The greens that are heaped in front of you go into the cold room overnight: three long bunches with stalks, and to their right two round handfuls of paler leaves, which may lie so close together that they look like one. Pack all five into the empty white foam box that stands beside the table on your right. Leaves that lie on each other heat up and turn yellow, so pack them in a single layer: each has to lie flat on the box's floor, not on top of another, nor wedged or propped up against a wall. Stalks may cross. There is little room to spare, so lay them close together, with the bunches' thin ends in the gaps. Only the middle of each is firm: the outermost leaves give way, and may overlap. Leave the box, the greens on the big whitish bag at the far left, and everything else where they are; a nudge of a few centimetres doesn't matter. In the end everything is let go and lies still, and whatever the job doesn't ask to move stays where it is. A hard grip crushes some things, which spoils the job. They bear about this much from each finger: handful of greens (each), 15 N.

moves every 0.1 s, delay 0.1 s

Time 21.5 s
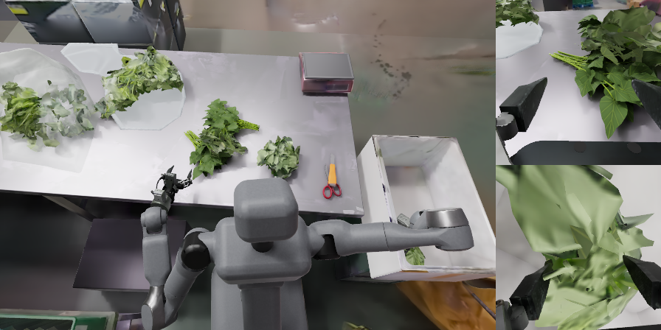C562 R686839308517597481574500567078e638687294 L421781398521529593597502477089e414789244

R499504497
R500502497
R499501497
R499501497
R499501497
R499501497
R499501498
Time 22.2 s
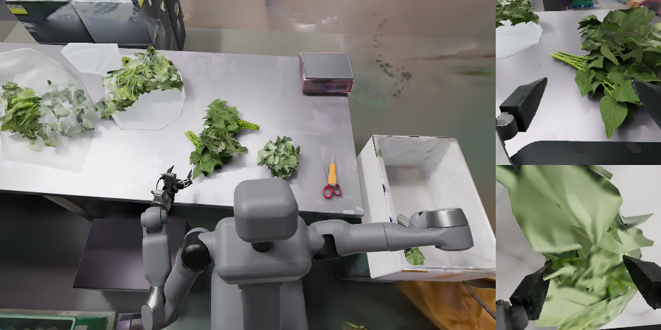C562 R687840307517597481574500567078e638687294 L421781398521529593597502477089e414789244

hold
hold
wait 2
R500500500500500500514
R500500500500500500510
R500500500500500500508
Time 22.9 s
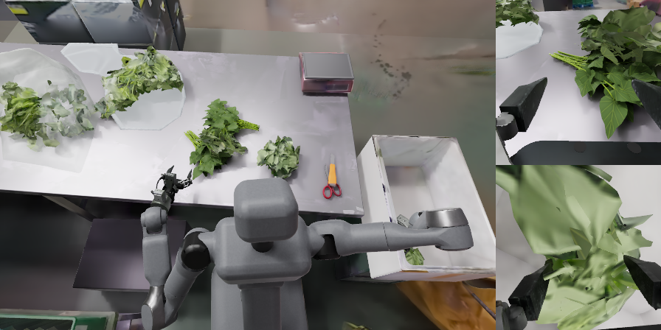C562 R686840307517597481575500567084e638687294 L421781398521529593597502477089e414789244

hold
hold
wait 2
R500486500
R500472500
R502456503
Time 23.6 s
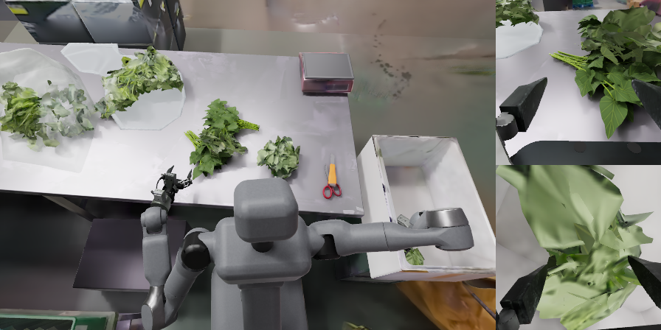C562 R686835306517597480575501566087e635683293 L421781398521529593597502477089e414789244

R501449505
R502443507
R502442507e470465497
R503441508e468466498
R503440505
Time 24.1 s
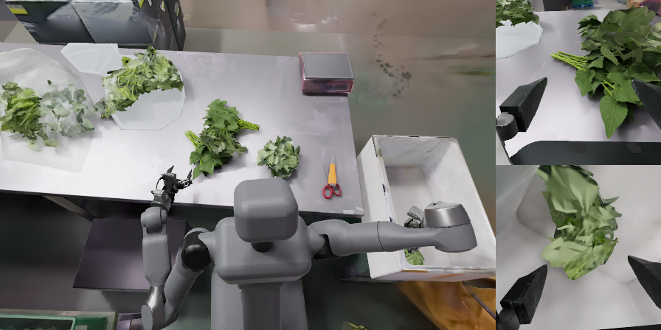C562 R686808307516597480575501566087e622668289 L421781398521529593597502477089e414789244

R503441506502499501500
R503441507504499503500
R505439507507500504500
R506439507509500505500
R507439505509501506500
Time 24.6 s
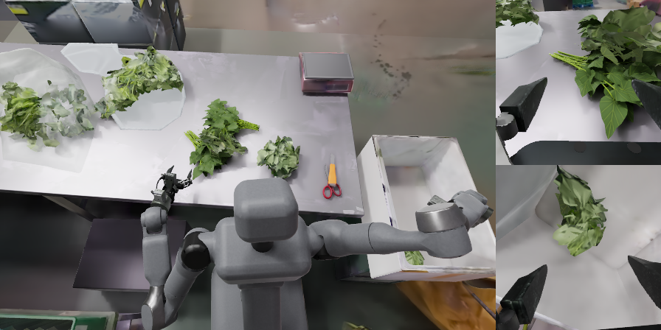C562 R685782309509599487574502567087e611658285 L421781398521529593597502477089e414789244

R506440504509501506500
R507463503506500502500
R506486503
R500499502
hold
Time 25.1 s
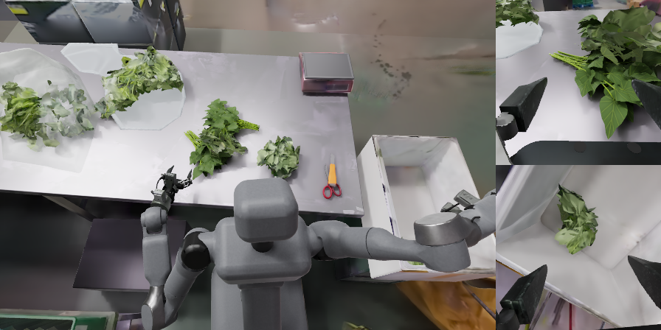C562 R687764310503600496575500567087e607657278 L421781398521529593597502477089e414789244

hold
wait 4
R500499503e500500501
R499495512500498499500e499498504
R499490524500495498500e497496509
R497485536500492497500e495494514
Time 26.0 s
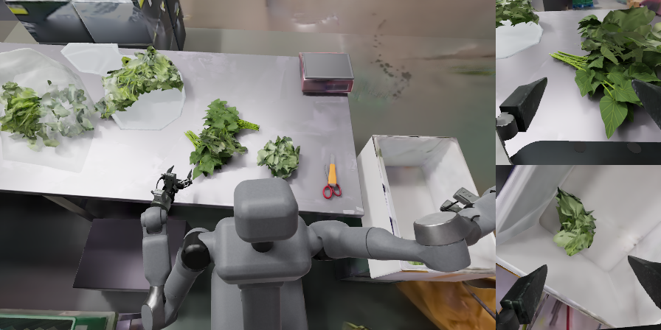C562 R687762315504600497572499569087e606656280 L421781398521529593597502477089e414789244

R494481548501490496500e493492518
R488478559501488495500e491491522
R482478568500485494500e490491527
R473481577500483495500e490492531
R463485583499481496500e490493535
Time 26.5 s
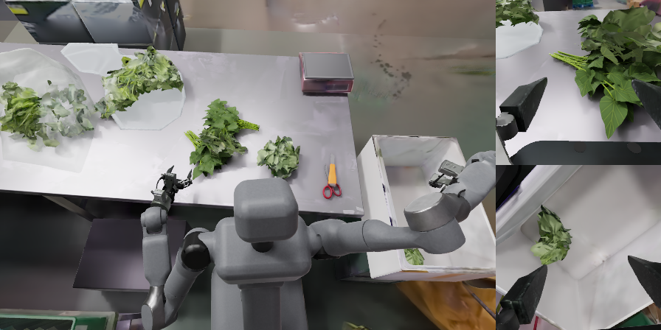C562 R682753342512599499557494582087e604653290 L421781398521529593597502477089e414789244

R454488586499480496500e489494537
R442493587499479497500e487495539
R431500586498477499500e487497541
R420508582498476500500e487500543
R410515575497476501500e486502543
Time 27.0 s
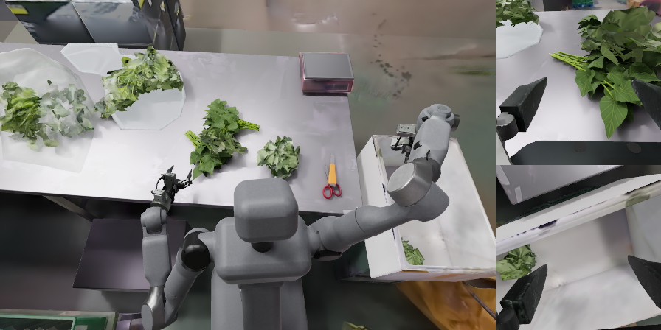C562 R656749385516599503523493597087e599651308 L421781398521529593597502477089e414789244

R401521566497476503500e486505544
R395526555496476505500e487508543
R393529544495477506500e487510542
R391531533495478507500e487512541
R393531522495479507500e487513538
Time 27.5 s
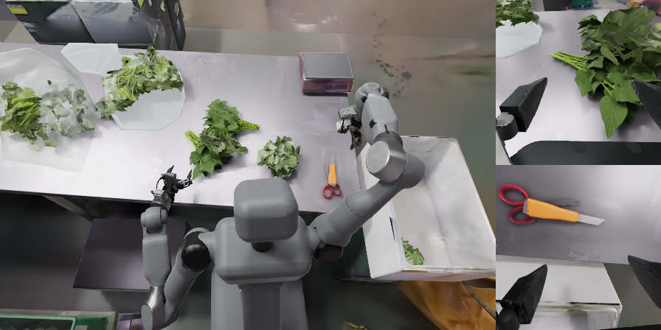C562 R602761418506600502479499598087e593655330 L421781398521529593597502477089e414789244

R397529511495480508500e488514535
R403527502495482509500e489515532
R412524496495484508500e491515529
R422520491495486508500e492515525
R434516489496489507500e493513521
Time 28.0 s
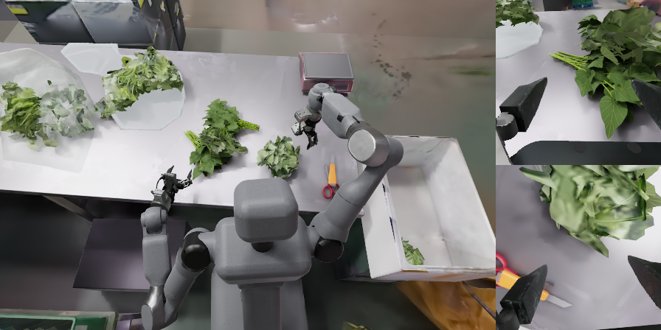C562 R556773421492600494450501587087e589661345 L421781398521529593597502477089e414789244

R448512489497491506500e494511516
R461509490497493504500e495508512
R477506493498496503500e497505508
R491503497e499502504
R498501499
